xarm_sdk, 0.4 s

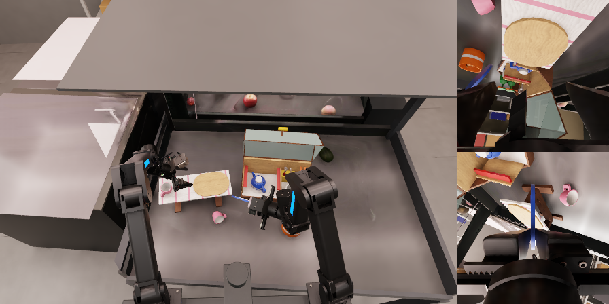R 359 -65 210, 52 63 -57, -85 32 -43, 6. L 481 211 236, 15 -70 -70, 94 31 -11, 83. Camera -84 30 1219, 57 0 -82, -3 -100 -2
right.set_servo_cartesian([359.4, -64.9, 210.4, -143.4, 44.4, -83.1])
right.set_gripper_position(60)
left.set_servo_cartesian([481.0, 211.1, 235.8, -170.9, 44.7, 114.7])
left.set_gripper_position(844)

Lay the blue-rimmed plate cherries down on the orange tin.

right.set_servo_cartesian([336.6, -110.3, 204.2, -166.0, 53.2, -108.2])
right.set_gripper_position(0)
left.set_servo_cartesian([480.3, 209.2, 234.7, -171.0, 44.4, 114.4])
left.set_gripper_position(850)
